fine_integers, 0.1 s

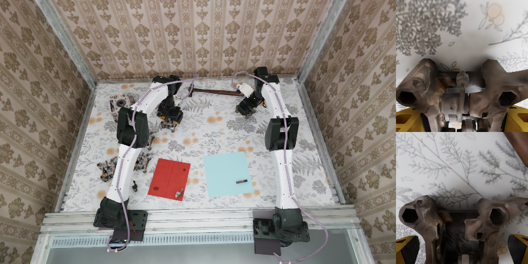R 564 -202 36, 21 25 -94, 77 -64 0, 77. L 463 168 35, -3 2 -100, -29 -96 -1, 53. Camera -152 -30 946, 52 6 -85, 7 -100 -3
56409,-20227,3614,-26846,-12532,-4521,7725,46301,16779,3475,-30942,4662,523,5337

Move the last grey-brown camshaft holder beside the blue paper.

56409,-20226,3614,-26846,-12532,-4522,7736,46608,16523,3386,-31072,4562,301,1275
